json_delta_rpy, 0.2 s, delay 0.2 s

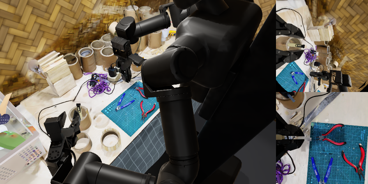R 367 28 35, -14 -1 -99, -7 100 0, 11. L 311 421 195, 73 -61 -31, -64 -77 0, 39. Camera -167 540 865, 41 -47 -79, -75 -66 0

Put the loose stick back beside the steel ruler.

{"right": {"position": {"x": -6.6, "y": -7.4, "z": 0.3}, "rotation": {"roll": -0.2, "pitch": -0.1, "yaw": 11.3}, "grip": 0.06}, "left": {"grip": 0.37}}
